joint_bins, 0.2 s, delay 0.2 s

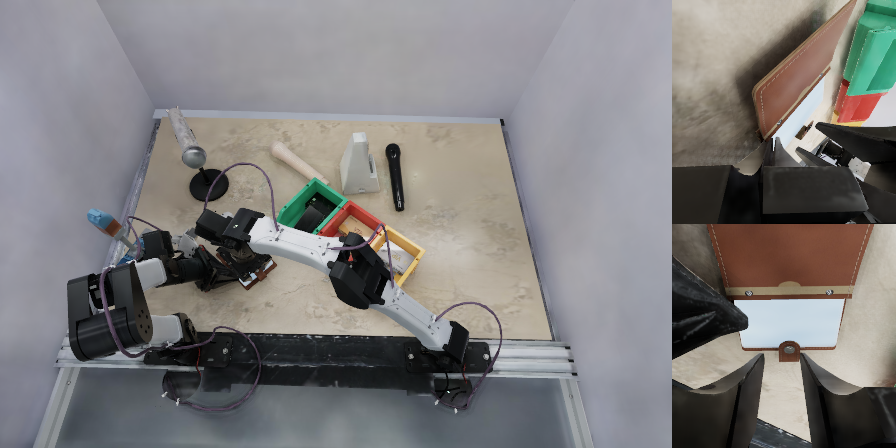R joints 67 143 134 -67 6 21, 195 172 38, 18 18 -97, 71 -70 0, 36. L joints 19 77 17 -14 48 -26, 191 226 13, 42 -65 -64, 40 -50 77, 0. Camera -164 -41 950, 48 1 -88, 2 -100 1

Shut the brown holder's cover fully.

128 128 129 127 128 128 123 128 128 128 128 128 128 0
